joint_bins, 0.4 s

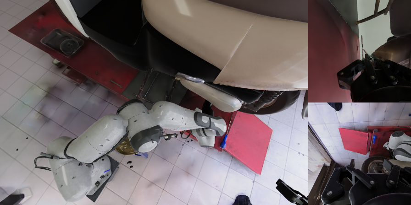R joints -4 -62 -7 -159 -3 126 -8, 352 -394 729, 48 0 -88, 2 100 1, 89. L joints -25 61 -22 -83 123 105 -42, 727 -48 415, 94 31 -14, 17 -7 98, 15. Camera 179 47 1296, 34 20 -92, 52 -86 0

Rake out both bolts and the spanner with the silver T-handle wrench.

128 128 128 128 128 128 128 255 128 124 126 121 123 129 129 0
